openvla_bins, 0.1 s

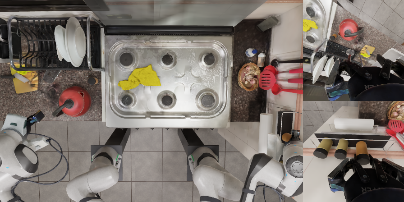R 645 180 1006, 51 -9 85, -2 -100 -9, 43. L -541 71 1014, -12 -34 93, -88 46 6, 87. Camera 1372, 0 11 -99

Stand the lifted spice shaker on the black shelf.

128 128 130 128 128 128 10 128 128 128 128 128 128 255
